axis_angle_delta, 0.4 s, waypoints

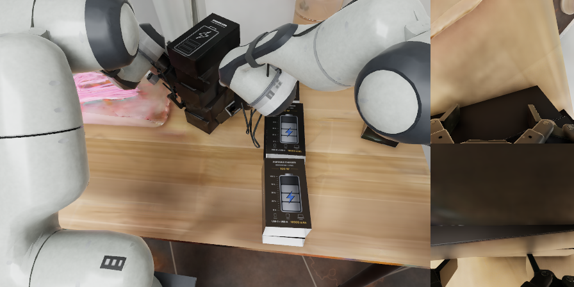R 575 174 32, 14 55 -83, 87 -47 -17, 88. L 641 265 27, 2 -60 -80, 83 -44 35, 88. Camera -47 51 780, 55 15 -82, 16 -98 -8

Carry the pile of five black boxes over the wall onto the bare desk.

right position: 1.2 2.5 3.1; rotation: 0.85 -0.44 -0.30 1.8
left position: -2.4 -2.5 2.0; rotation: -0.61 0.74 -0.28 3.6
